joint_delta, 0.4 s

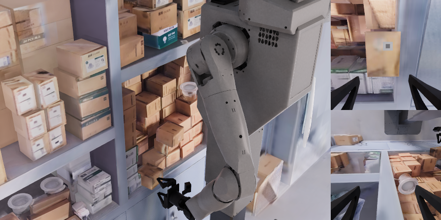R joints 52 -82 -50 153 3 33 91, 238 -273 501, 0 4 -100, 3 100 4, 90. L joints -38 15 -16 -78 -75 10 -53, 238 198 30, 100 -9 0, 0 0 -100, 81. Camera -806 1328 1284, 58 -65 -49, -75 -67 0

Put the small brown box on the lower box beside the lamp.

R500500500500500500500499 L523481516501479488529509
